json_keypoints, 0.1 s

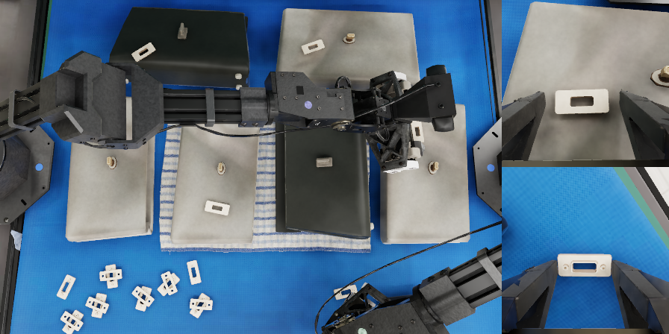R -266 -141 14, -9 -15 -98, -80 60 -2, 38. L 61 -259 70, 6 -75 -66, -100 -7 -1, 53. Camera -159 12 778, 21 1 -98, 1 -100 -1
{"right": {"points": [-255.5, -122.5, 132.2, -242.8, -158.0, 14.6, -289.3, -123.0, 13.4]}, "left": {"points": [52.8, -169.0, 149.0, 24.3, -261.5, 69.3, 96.8, -256.1, 70.3]}}

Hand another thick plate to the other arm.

{"right": {"points": [-255.3, -123.1, 135.0, -247.3, -155.0, 17.3, -284.6, -127.0, 16.4]}, "left": {"points": [53.0, -167.9, 151.3, 24.5, -260.6, 71.8, 97.2, -255.0, 72.7]}}
